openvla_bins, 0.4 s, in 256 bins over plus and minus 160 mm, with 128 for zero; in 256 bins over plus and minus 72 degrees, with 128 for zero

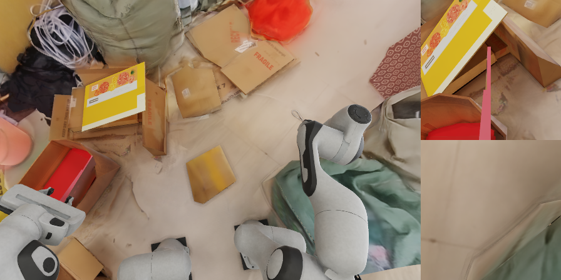R 431 12 947, 0 31 95, 86 49 -16, 0. L -452 168 704, -2 -29 96, 86 48 17, 46. Camera 1269, 0 -30 -95

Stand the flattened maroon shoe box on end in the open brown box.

done
